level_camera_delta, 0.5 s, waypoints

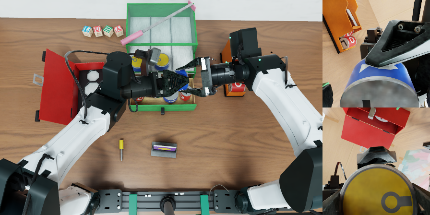R 74 545 268, -92 40 3, 16 43 -89, 60. L 59 543 262, 93 25 27, 34 -87 -36, 94. Camera 785, 2 95 32, 100 -3 0

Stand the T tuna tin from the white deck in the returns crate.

R500500500500500500459 L500501499500500500460
